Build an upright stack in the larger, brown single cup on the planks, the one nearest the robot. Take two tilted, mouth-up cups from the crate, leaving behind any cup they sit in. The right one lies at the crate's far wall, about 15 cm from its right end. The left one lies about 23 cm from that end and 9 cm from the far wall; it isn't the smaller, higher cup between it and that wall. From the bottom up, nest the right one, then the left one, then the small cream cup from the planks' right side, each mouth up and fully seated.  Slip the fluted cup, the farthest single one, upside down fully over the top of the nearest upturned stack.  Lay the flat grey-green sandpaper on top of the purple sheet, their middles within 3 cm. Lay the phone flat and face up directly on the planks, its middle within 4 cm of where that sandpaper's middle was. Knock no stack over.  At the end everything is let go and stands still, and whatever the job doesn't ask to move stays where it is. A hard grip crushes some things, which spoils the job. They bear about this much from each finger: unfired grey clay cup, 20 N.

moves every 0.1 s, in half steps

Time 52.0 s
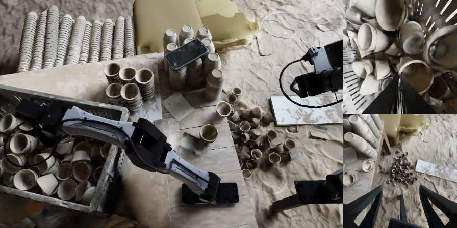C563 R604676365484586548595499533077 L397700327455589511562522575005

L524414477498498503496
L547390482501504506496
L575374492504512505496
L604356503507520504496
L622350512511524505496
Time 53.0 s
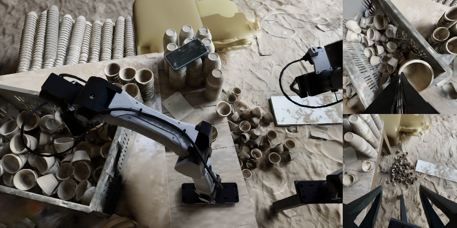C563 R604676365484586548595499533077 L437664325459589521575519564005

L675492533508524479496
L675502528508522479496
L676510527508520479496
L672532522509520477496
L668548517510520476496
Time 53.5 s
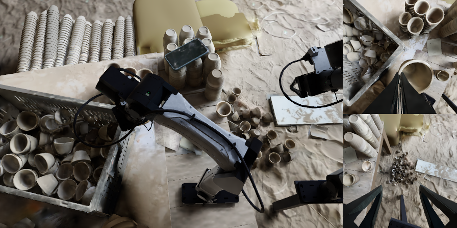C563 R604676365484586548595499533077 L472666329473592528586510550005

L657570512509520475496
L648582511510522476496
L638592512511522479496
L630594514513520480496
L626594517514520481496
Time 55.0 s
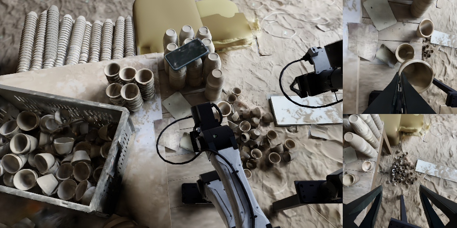C563 R604676365484586548595499533077 L527704329507592539597485519005

L507504504
L507504504
L506502501
L506502501
L504502500
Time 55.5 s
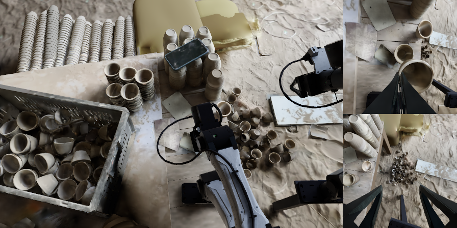C563 R604676365484586548595499533077 L528705329508592539597483520005

hold
hold
hold
hold
L495504523493500503496
L490510543486500503496
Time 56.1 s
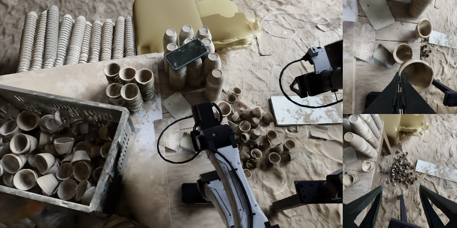C563 R604676365484586548595499533077 L529706330510593536597482519005

L484520561482500506496
L475518567488496509496
L476502554500496512496
L479506534507496511496
L482510522508496510496
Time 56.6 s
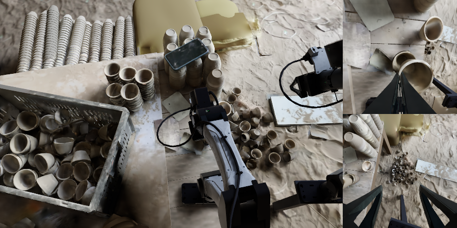C563 R604676365484586548595499533077 L528712338510596526597484520005

L484518514505496508496
L488526504500498507496
L489526503500498507496
L489522503500498507496
L489516503501498506496
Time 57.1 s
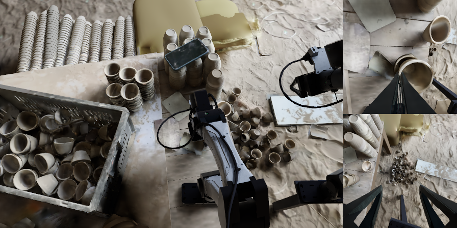C563 R604676365484586548595499533077 L527717339509596527597485520005

L490514501
L491514499
L491516499
L491516499
L491510499
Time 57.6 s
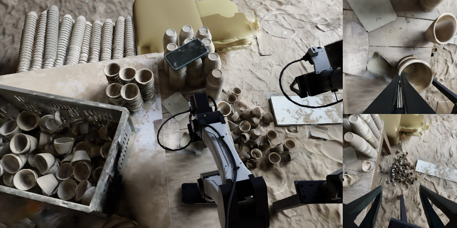C563 R604676365484586548595499533077 L527720340508596528597486520005

L491506499
L491502499500498504516
L492502498498498503516
L492502498498498503513
L491504495
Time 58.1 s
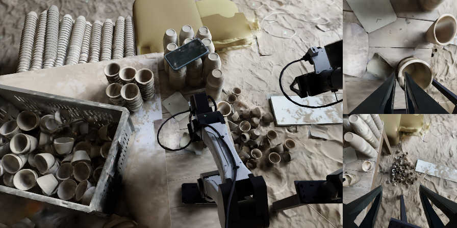C563 R604676365484586548595499533077 L527720340508595529597486520020

L493502496
L494502494
L496502495
L496502495
L498502496
L498502496
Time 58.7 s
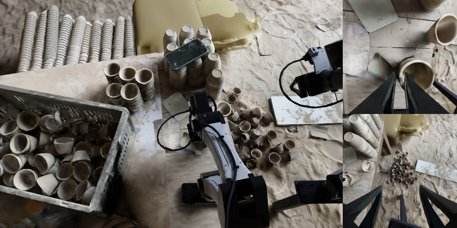C563 R604676365484586548595499533077 L526720340507596528597487520020

L500502496
hold
hold
hold
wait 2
L499476497
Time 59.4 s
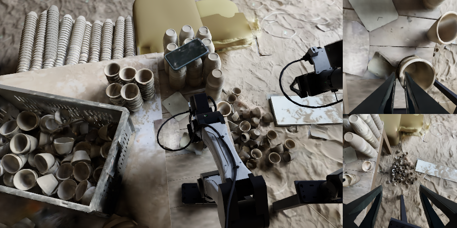C563 R604676365484586548595499533077 L526721339507596527597487521020

L499452494
L512434515502514504510
L525422536503526507510
L547448557501546510520
L563480569495558511515
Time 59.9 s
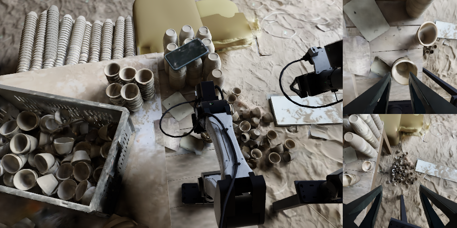C563 R604676365484586548595499533077 L531711344509596525599489507041

L568502577496564514523
L568502589501566514516
L564494598506566513522
L564490603509566512514
L554490585508554510514
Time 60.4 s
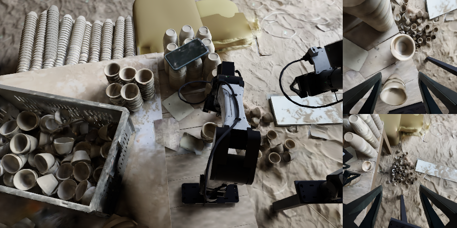C563 R604676365484586548595499533077 L544714359509598515594496467075

L542492566507546507507
L524490538507528504500
L513490525508518502500
L509490515506510501500
L509488515507508500500
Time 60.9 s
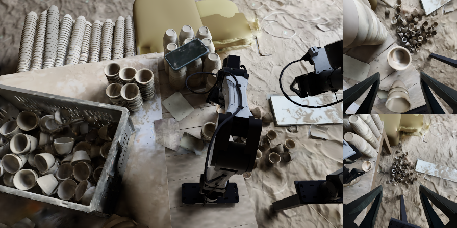C563 R604676365484586548595499533077 L547715364509599514589499454080

L509488515506506499500
L509488515506506499500
L509490515506504499500
L506494509
L504500505
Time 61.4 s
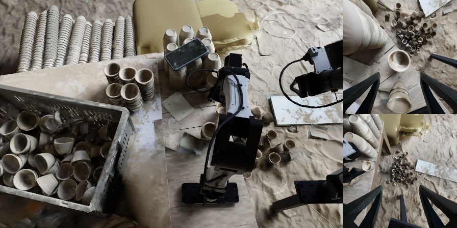C563 R604676365484586548595499533077 L548713365509598517588500452080

hold
hold
hold
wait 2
L500516504
L502534508
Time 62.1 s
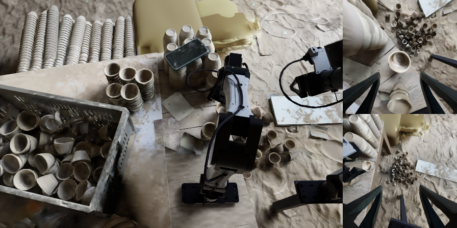C563 R604676365484586548595499533077 L549714366510598517588500452080

L501548510
L501556506
L501546498
L501538498
L501534498
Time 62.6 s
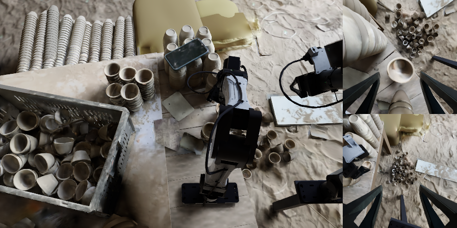C563 R604676365484586548595499533077 L549720369510598518587500452080

L500534496
L498532492
L499530490
L499530490
L499532490
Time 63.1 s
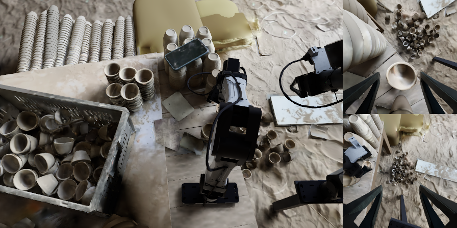C563 R604676365484586548595499533077 L549724370510598519587500451080

L500532488
L498526487
L498520487
L497516486
L498516485
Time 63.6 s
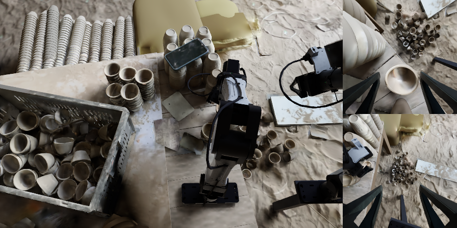C563 R604676365484586548595499533077 L550725371510598519587501451080

L496516483
L496516483494498501500
L498514485
L498508492
L500504496
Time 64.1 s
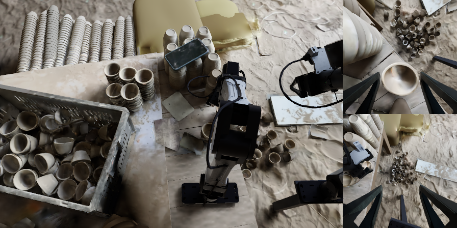C563 R604676365484586548595499533077 L550727369510598517587500451080

hold
hold
hold
hold
hold
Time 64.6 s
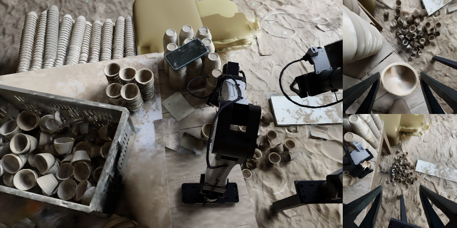C563 R604676365484586548595499533077 L550728368510598517588500452080

L500498500500500500495
L500498500500500500495
L500498500500500500490
L500498500500500500490
L500498500500500500490
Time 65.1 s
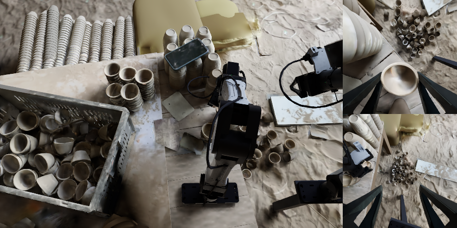C563 R604676365484586548595499533077 L550728368510598517588500452066

L500498500500500500490
L498498499500500500490
L499498502500500500495
L499498502500500500495
L500478500500500500495
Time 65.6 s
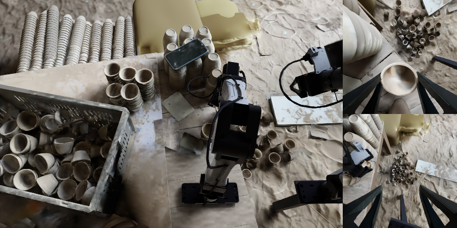C563 R604676365484586548595499533077 L550728368510598517588500452065

L500460500500500500505
L499426502
L500396507
L497376501506500499500
L492372486
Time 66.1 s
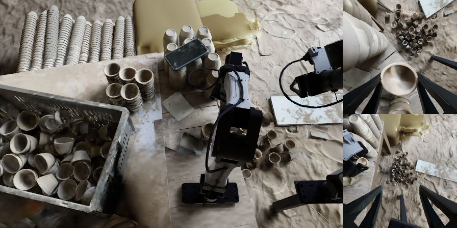C563 R604676365484586548595499533077 L550714370510598517588500452065

L476404452
L462436428
L465464431
L461484426
L462496428
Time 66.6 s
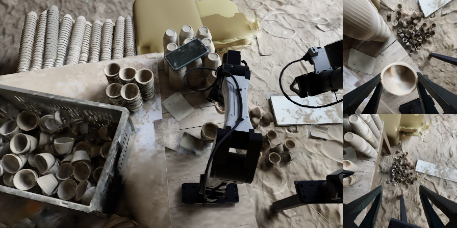C563 R604676365484586548595499533077 L544704359509598517588500453065

L465498434
L471492444
L478492456504506498500
L480496457502506497500
L484496462502506497500
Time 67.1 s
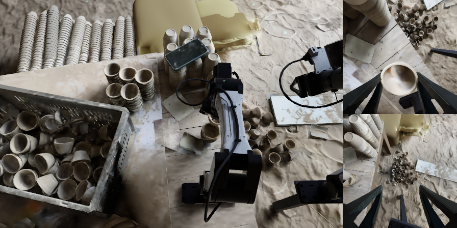C563 R604676365484586548595499533077 L538705348507598516589501454065

L488494469502506497500
L496494479502506497500
L499496483503504495500
L499496483503504495500
L495496481503502495500
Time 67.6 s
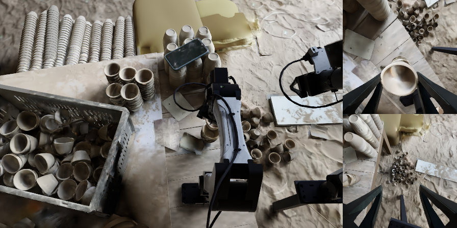C563 R604676365484586548595499533077 L536705345507598516588502453065

L495494481503504495500
L495496481501504494500
L499496486501504494500
L502496489500504496500
L506496494501504494500
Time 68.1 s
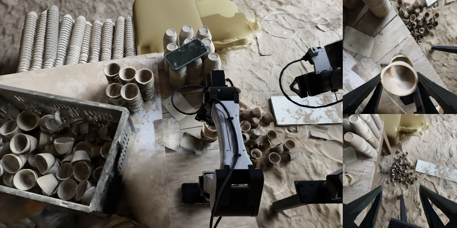C563 R604676365484586548595499533077 L534705342507598516588502453065

L506496494503504495500
L506496494503502495500
L505496496
L506496499
L503498499
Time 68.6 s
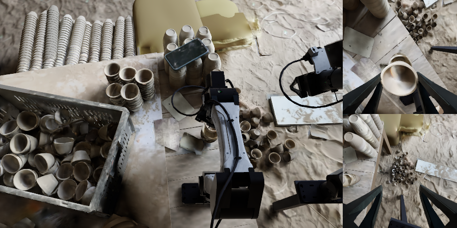C563 R604676365484586548595499533077 L535704342509598517588501452065

hold
hold
hold
hold
L500514500
L500530500
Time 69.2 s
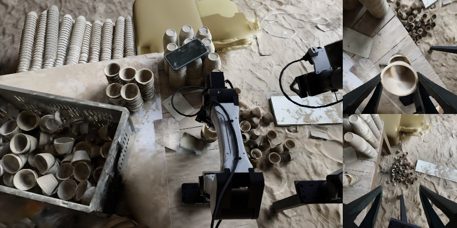C563 R604676365484586548595499533077 L535705341510598517588500452065

L501540503
L501536510
L499524516
L500518519506500501500
L499516516
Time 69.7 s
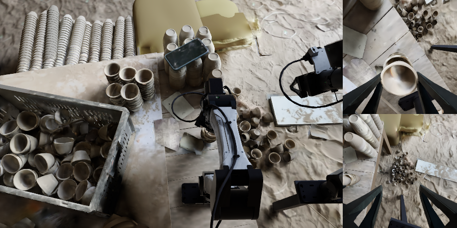C563 R604676365484586548595499533077 L535712340510598516588499452065

L501518514
L500520512
L500520512
L500520512
L500516512
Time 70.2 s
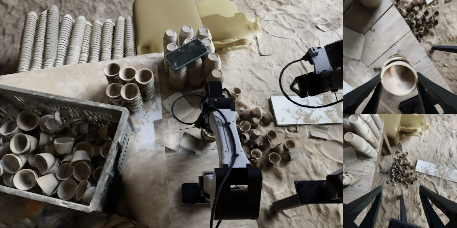C563 R604676365484586548595499533077 L535715341510598517588500452065

L500510512
L498506511
L499504509502500501514
L500504507500500500514
L500504504500500500510
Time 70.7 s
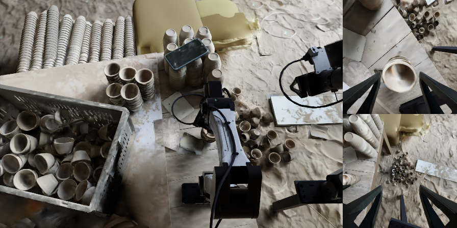C563 R604676365484586548595499533077 L535716342510598517588500452078

L499504502
hold
hold
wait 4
L500478500
L500456500
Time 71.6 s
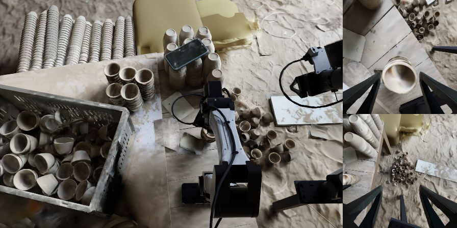C563 R604676365484586548595499533077 L535716342510598517588500452078

L491434511502490501500
L483422524506480501500
L466446536509462501520
L453476542509446501520
L445496548509436501511
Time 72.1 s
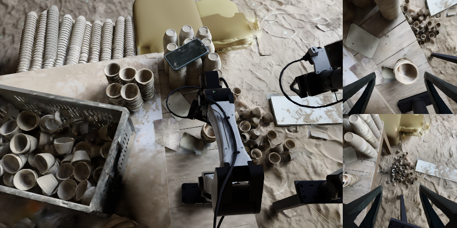C563 R604676365484586548595499533077 L531707347508597522594500467098

L442496563514432504500
L439492573518430504500
L437488579522428506500
L431496585526426507500
L429508588526424507500
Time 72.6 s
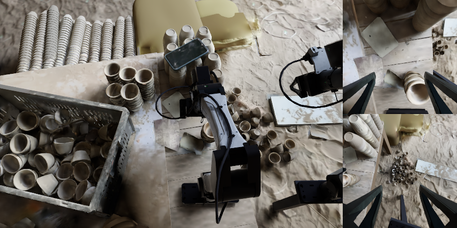C563 R604676365484586548595499533077 L521711357497596527600501507098

L424530592526424507500
L422548593525424509500
L422558593525426509500
L423562587525428509500
L433546574524440510500
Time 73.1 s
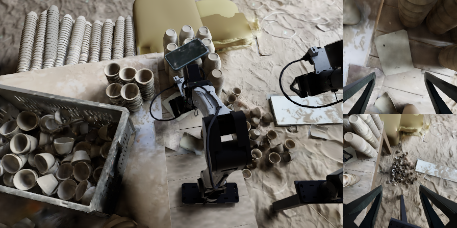C563 R604676365484586548595499533077 L510725371483594529589501546098

L442530563523450509500
L457506544520466510500
L468492529515476509500
L476484520511484509500
L480486513507488507500
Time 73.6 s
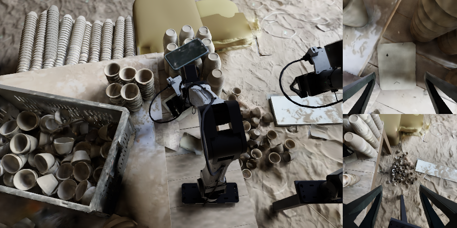C563 R604676365484586548595499533077 L506729376478592532581499559098

L483486513506490506500
L483486513505492508500
L485488512506494506500
L489490510504496505500
L493494507
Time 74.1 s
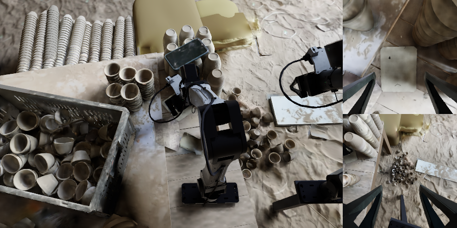C563 R604676365484586548595499533077 L504728377474591533579500562098

L497496505
hold
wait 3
L500514496
L500526493
L499536490
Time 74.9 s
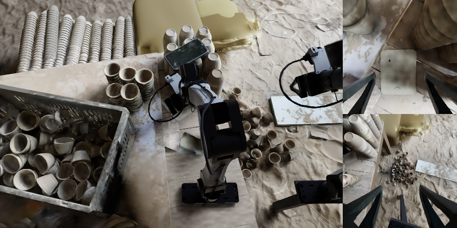C563 R604676365484586548595499533077 L503728378473590534578500562098

L501542484
L502532485
L504524490498500499500
L504520493
L505524491
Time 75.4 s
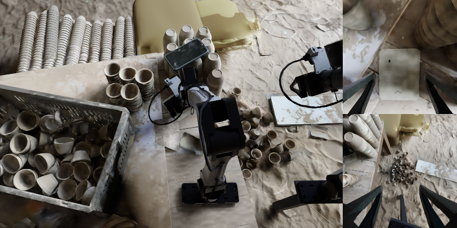C563 R604676365484586548595499533077 L503732378473590534578500563098

L506528487
L506528487
L506526487
L506526487
L506526487
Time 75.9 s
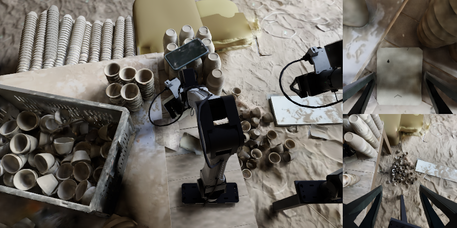C563 R604676365484586548595499533077 L503734378473590534578500563098

L506522487
L506518487
L506514487
L506512487
L506510487
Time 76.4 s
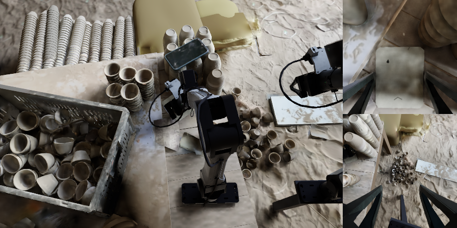C563 R604676365484586548595499533077 L503736378472590535578500563098

L506510487
L507510488
L507510488
L507510488
L507510488495502497495
L507510488495502497495
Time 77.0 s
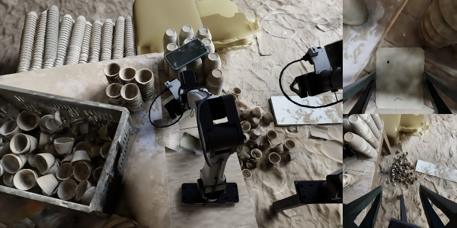C563 R604676365484586548595499533077 L502736378472589535578500563095

L507510488495502497494
L508510486495502497494
L508510486495502497495
L508510486495502497495
L522502490495502497507
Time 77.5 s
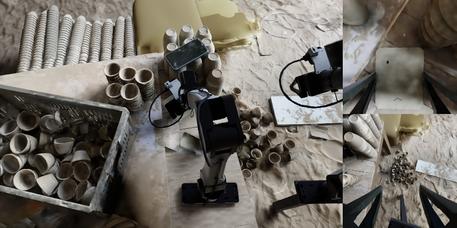C563 R604676365484586548595499533077 L502736378471589535578500563093

L539494494495502497500
L535474493495500497500
L529456492495502497500
L510426487497504498500
L498396492501506498500
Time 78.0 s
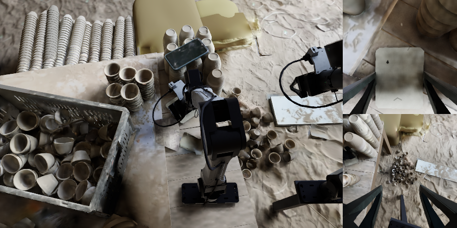C563 R604676365484586548595499533077 L507733374473592530578502563093

L486402477507518500500
L474424458509532501500
L476458452504532500500
L479482442500538500500
L482488445502546501500
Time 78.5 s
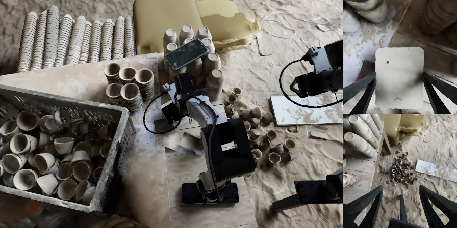C563 R604676365484586548595499533077 L502725364478592534585501553093

L487484457504542500500
L480478457508544502500
L481478462511548502500
L485482460511546502500
L486480466510544504500
